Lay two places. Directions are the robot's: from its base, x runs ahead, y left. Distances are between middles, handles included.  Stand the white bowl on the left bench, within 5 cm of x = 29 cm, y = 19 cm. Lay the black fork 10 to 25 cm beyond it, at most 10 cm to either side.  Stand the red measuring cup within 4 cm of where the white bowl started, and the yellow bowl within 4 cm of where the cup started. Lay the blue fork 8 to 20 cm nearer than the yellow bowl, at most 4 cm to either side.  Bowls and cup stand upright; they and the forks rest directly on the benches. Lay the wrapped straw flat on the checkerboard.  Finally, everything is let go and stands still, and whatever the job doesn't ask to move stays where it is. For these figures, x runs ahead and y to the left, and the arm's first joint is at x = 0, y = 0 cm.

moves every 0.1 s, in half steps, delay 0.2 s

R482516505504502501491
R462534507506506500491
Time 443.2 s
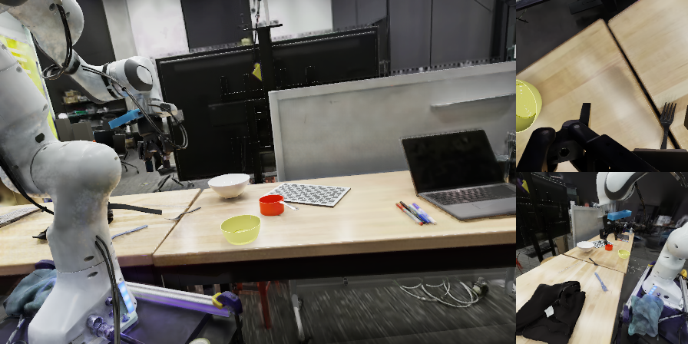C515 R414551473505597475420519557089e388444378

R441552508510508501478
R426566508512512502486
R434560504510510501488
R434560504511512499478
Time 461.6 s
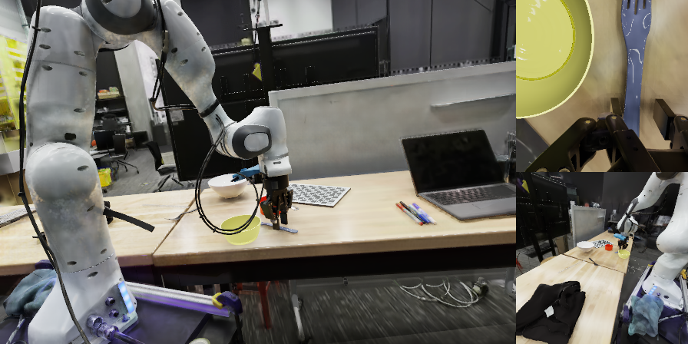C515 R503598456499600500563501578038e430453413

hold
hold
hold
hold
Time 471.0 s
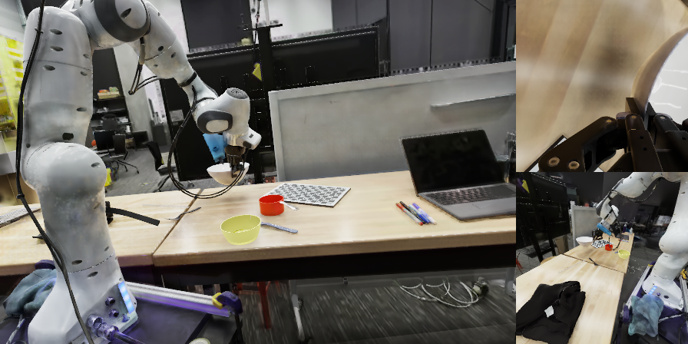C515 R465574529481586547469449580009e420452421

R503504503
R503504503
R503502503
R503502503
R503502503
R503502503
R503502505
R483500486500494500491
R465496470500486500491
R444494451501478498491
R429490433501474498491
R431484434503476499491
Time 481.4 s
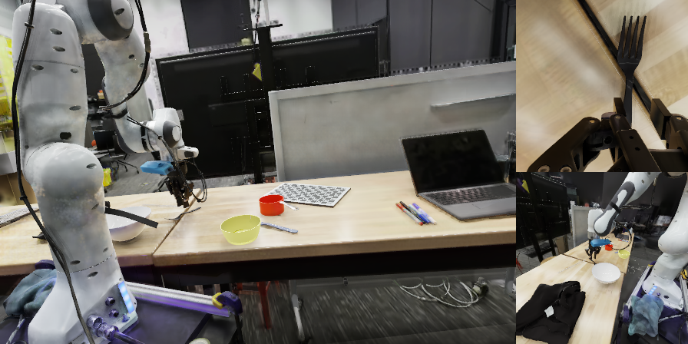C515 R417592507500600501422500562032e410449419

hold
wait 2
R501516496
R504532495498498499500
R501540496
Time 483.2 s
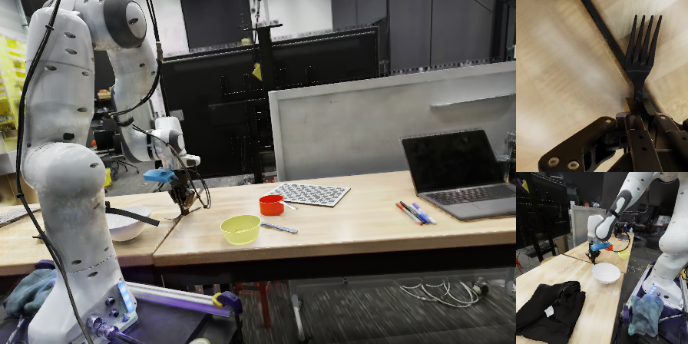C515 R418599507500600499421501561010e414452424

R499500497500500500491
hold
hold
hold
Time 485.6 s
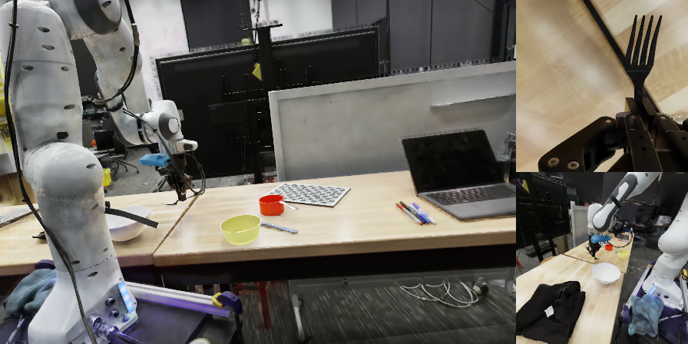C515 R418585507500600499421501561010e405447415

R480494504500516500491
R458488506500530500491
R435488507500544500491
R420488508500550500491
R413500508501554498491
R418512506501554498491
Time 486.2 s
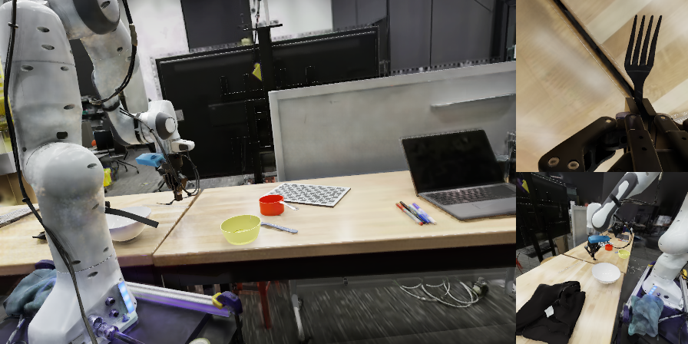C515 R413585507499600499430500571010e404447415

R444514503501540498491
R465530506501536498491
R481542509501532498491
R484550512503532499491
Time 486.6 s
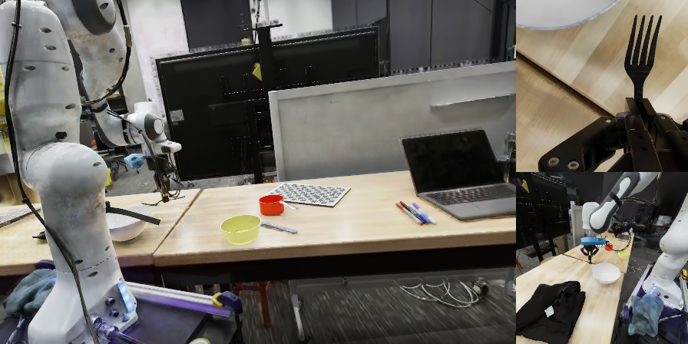C515 R401585507499600499448501585010e402447415

R485546514503524499491
R489544515504514501491
R493540517504508501491
R495538515504504499491
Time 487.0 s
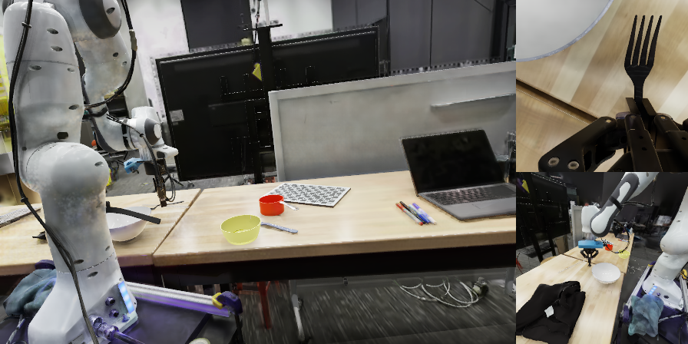C515 R400589506500600498460502591010e403448417

R495538515
R495532515
R493528515
R495526515
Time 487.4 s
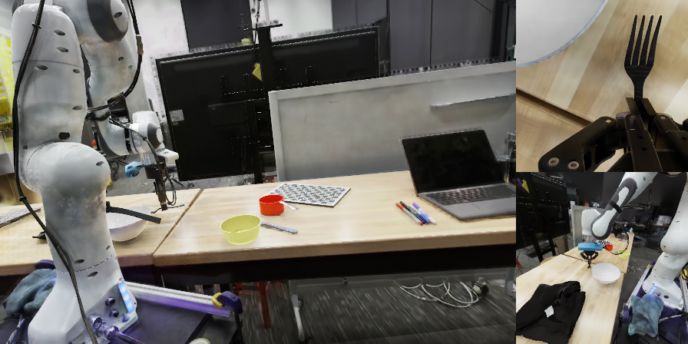C515 R400592507500600498461502592010e405449420

R495524515
R495526515
R495524515
R493522515
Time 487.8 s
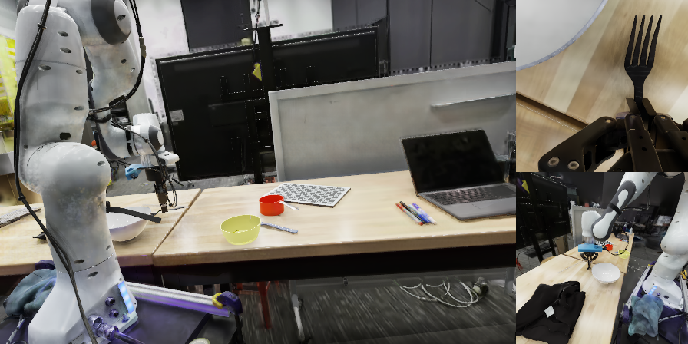C515 R399594507500600498461502592010e406450421

R493520515504502501526
R495518515504502501526
R495516515502502501525
R496516513503502499517
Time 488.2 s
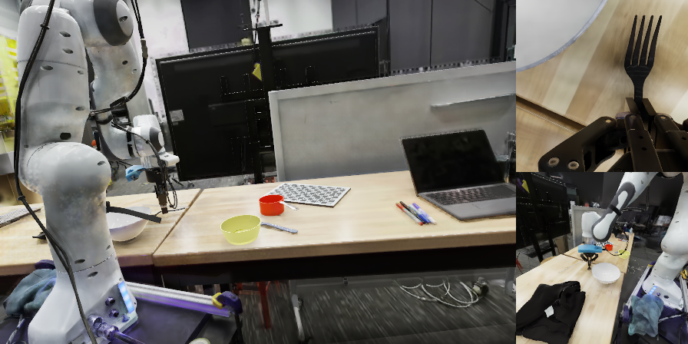C515 R399596507500600498461502592014e407450422

R496514513502502501508
R494510511
R497504510
R500500506
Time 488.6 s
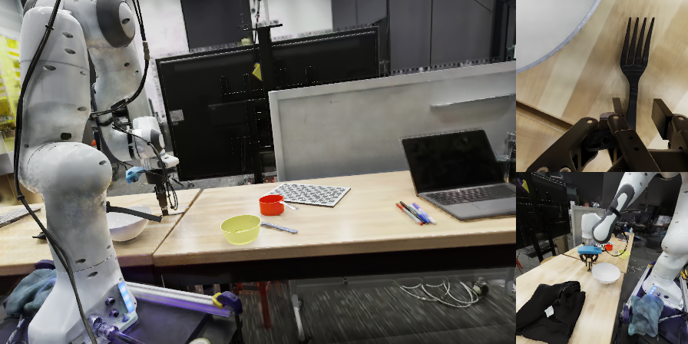C515 R399597507500600499462501592035e408451424

R501498503
hold
hold
R501498496
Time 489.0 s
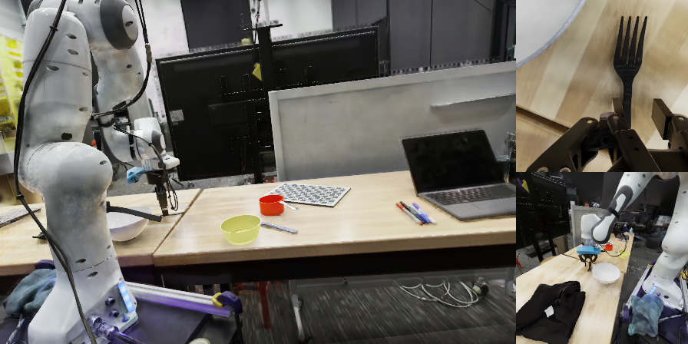C515 R399598509499600500462500593035e408452425

R501498496
R501498496
R501498496
R501498496
R501498496
R501498496
R501498496
R501498496
R501498496
R501498496
R501498496
R501498496
R501498496
R501472496
R501448498
R494430511500512500500
R489422522500524500500
R482436543500538500500
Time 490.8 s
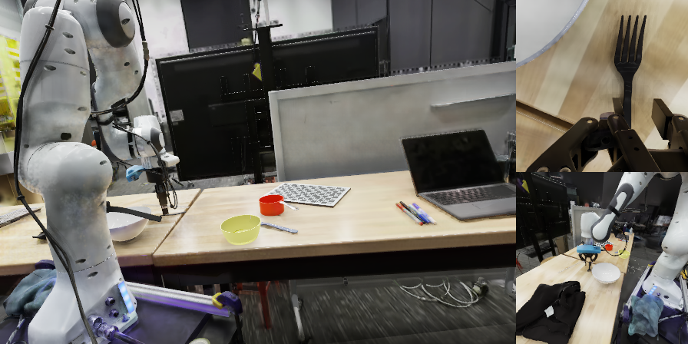C515 R399596508500600499463501593035e407451424

R474452561499548502500
R464476575499554504495
R461492584498556506495
R463508591498556506494
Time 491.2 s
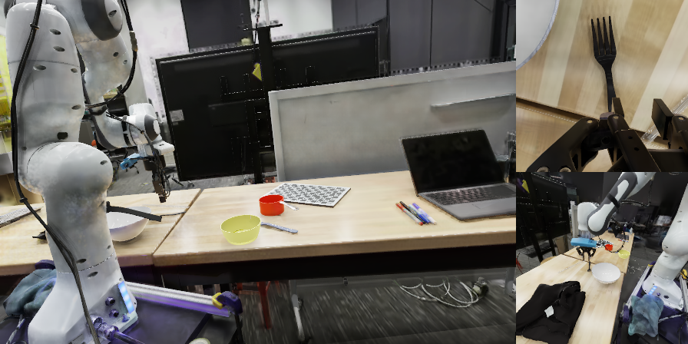C515 R398585513502600500480500598035e403448419

R466522594498556506500
R468532593498554506500
R473536586496550505500
R476536574496542505500
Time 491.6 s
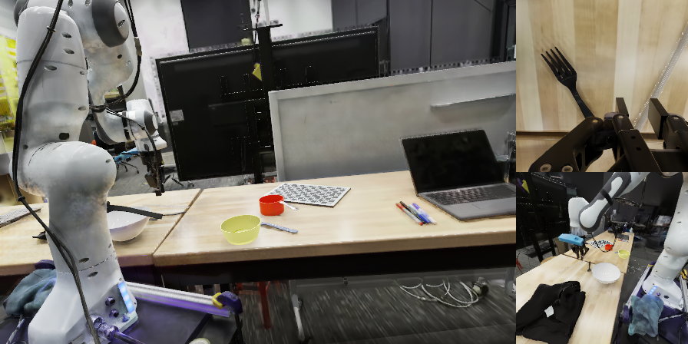C515 R392582523502600501508499600028e404451424

R483540560496532505500
R489544547497524503500
R493546536497518503500
R495544528497514503500
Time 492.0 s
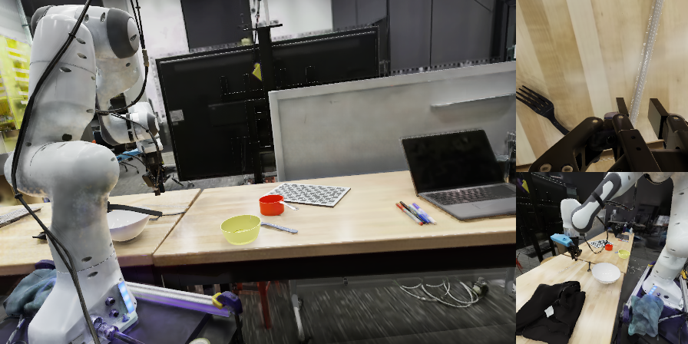C515 R389585532501600501527499596028e406455432

R494542525497512501500
R496538526497510501500
R494538525497510501500
R494538525499510502500
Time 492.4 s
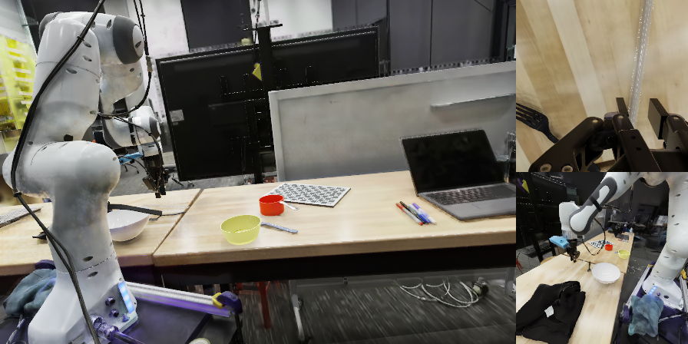C515 R388588534501600500533500594028e406457436

R497534522499508502500
R498530520
R498526518
R498522518
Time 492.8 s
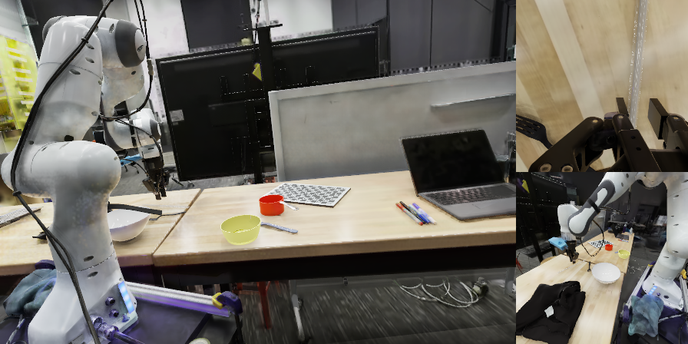C515 R388590535501600499537500593028e406459438

R496522518
R497522516
R498522514
R498516512
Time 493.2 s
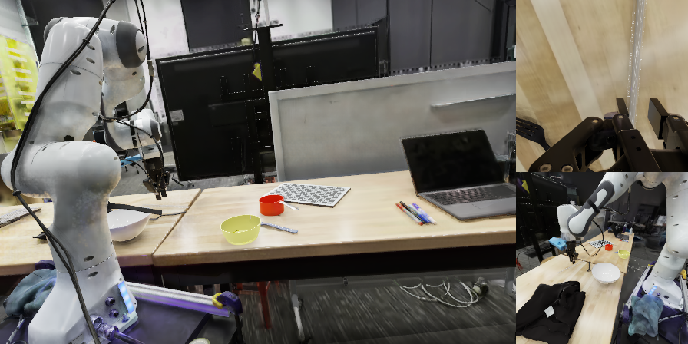C515 R388591536501600499538500592028e406460439

R499510510
R498502506
hold
R499494497
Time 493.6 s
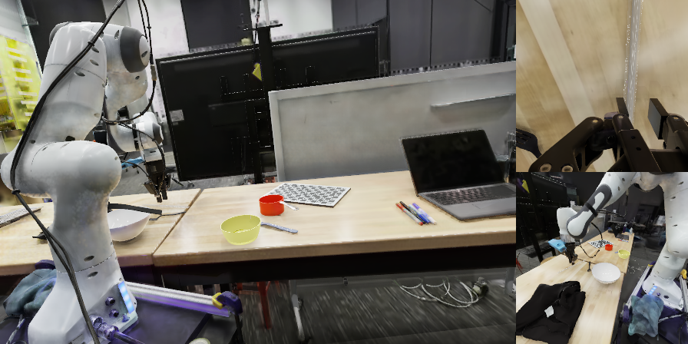C515 R388594537500600499539501592028e407462441

R501494496
R501496496
R502496494
R502496494
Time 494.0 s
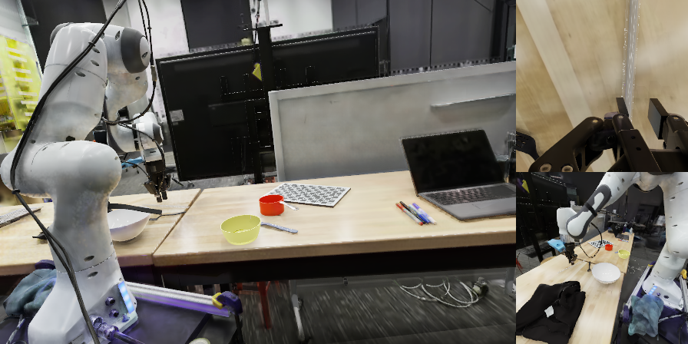C515 R387594538500600499539501592028e407462441

R502496494
R502496494
R502496494
R502496494
R502498494
R502500494
R501500496
hold
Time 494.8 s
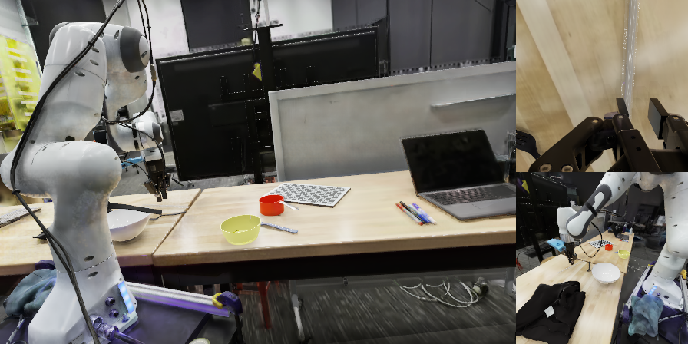C515 R388593538500600500539500592028e407462441

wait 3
R499516497
R499532497
R499538497
R497542501
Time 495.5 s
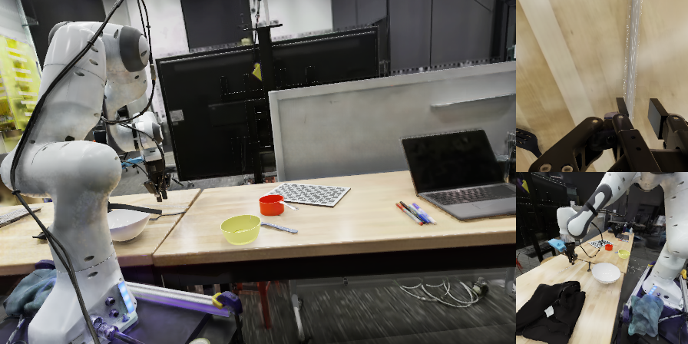C515 R388593537500600499539500592028e407462441

R496536507
R495530509
R494524511
R494522511
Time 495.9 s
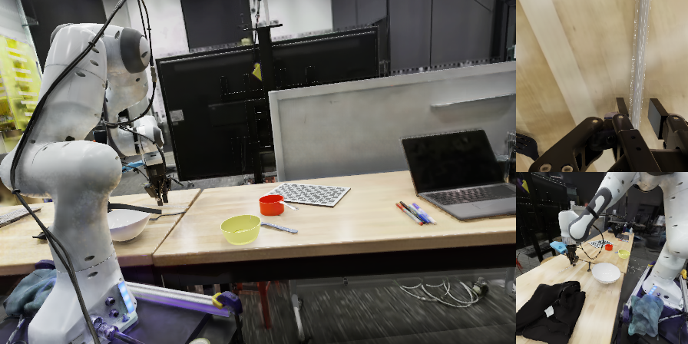C515 R388597536500600499539501592028e407462442

R494520511
R494520511
R494518511500498500472
R496516511500498500472
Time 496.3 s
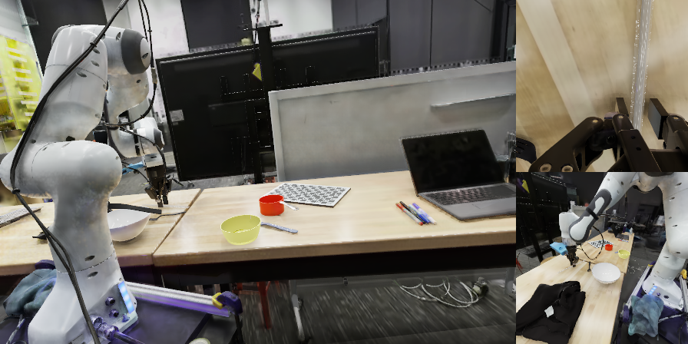C515 R388599535500600499539501592028e407463443

R496514511500498500474
R496514511500500500483
R496512511499500502493
R496512511499500502493
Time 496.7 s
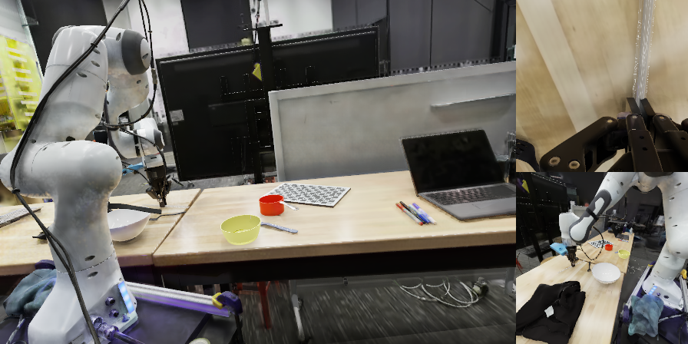C515 R388599535501600499538500592007e407463443

R497512510499500502493
R496512505
R497512503
R497512501
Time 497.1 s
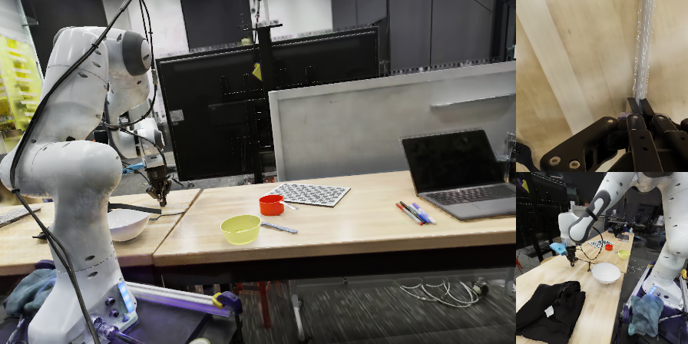C515 R388599537501600500538500592007e407464443

R497512501
R497490501
R498468499
R498434499
R499402497
R497408491
R497424484
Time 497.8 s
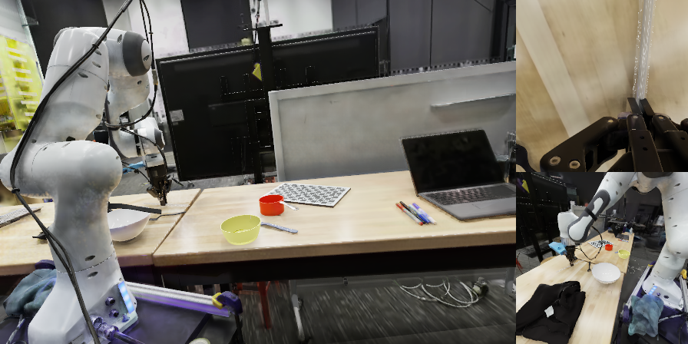C515 R388597538500600501539499592007e407463443

R497448478
R497466476495496503494
R498474474495496503493
R497474476495498503493
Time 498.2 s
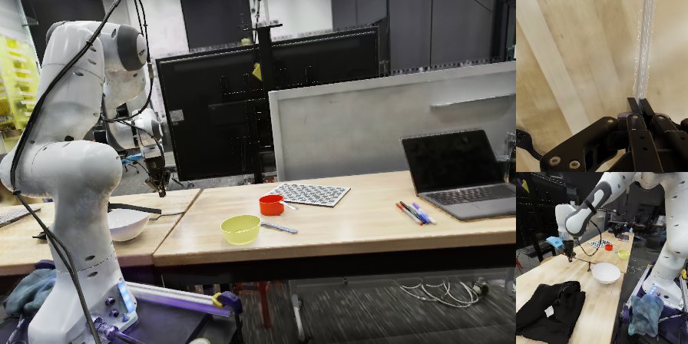C515 R388590540501600501539498592007e406461440

R498474479
R502478482
R504488487
R503496490
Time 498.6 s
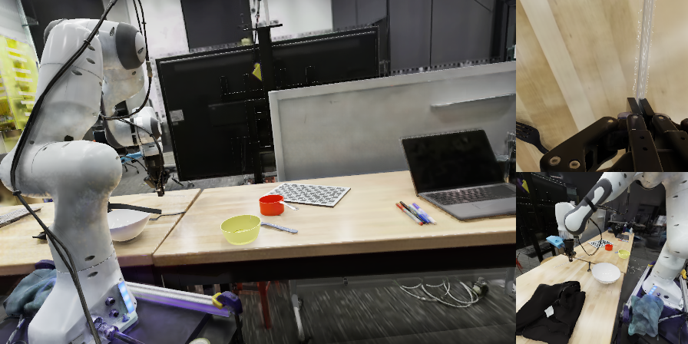C515 R387588538500600499539501592007e405460439

R501502496
R499504502
R499504504
R498504506
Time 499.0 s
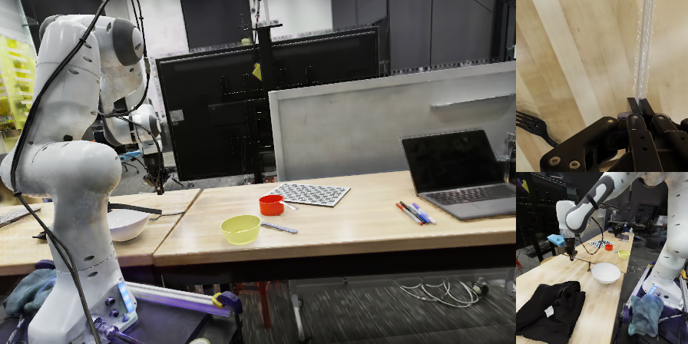C515 R388586536500600499538501592007e405458437

R498502506
R498502506
R498502506
R498502506
R498502506
R498502506
R524502503
R548500501
R576498497
R594494494
R587494492
R588492488
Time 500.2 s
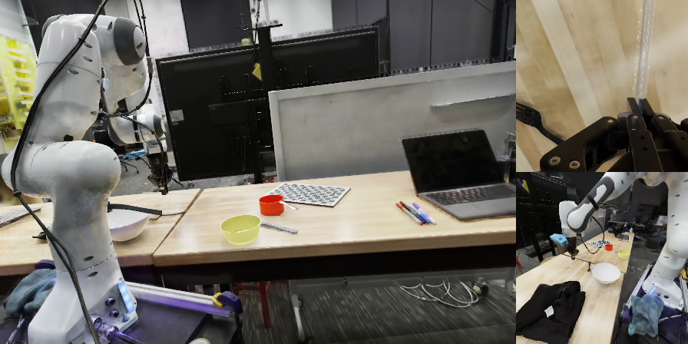C515 R394587536499600499539501592007e407458437

R589488484
R594486482
R579486481
R580488479
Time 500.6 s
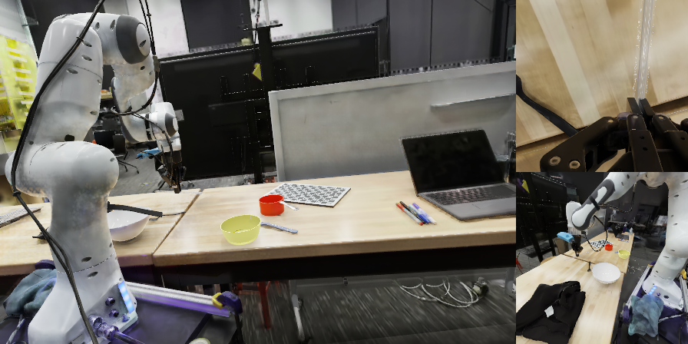C515 R407586536499600499539502592007e411458436

R582488480
R591490478
R578490481
R582490480
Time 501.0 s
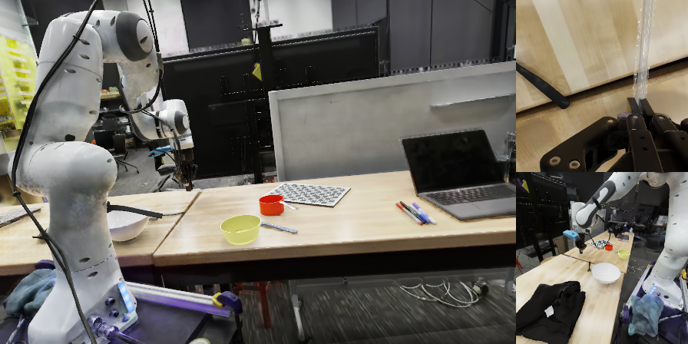C515 R418585535499600499539501592007e413458434

R583490482
R591490483
R580490487
R581490488
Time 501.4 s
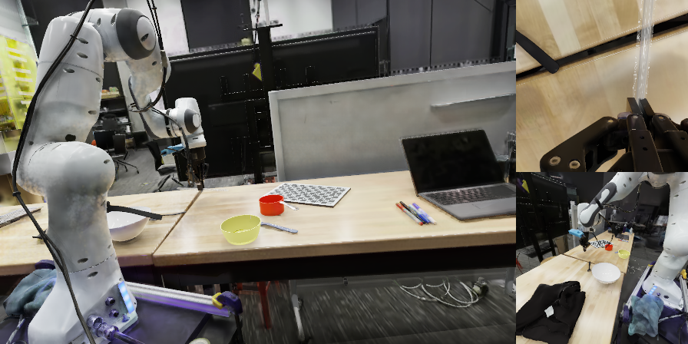C515 R432585532499600499539501592007e416457433

R583492491
R592492489
R578496491
R580498492
